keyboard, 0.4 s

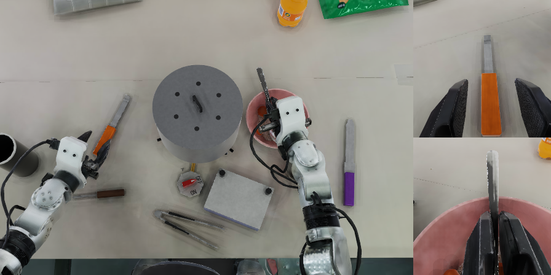R 137 867 340, -32 35 88, 94 1 34, 7. L -226 869 259, 37 40 84, 91 1 -41, 39. Camera 923, 0 96 29, 100 0 0

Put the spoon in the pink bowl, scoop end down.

R> f1 x7
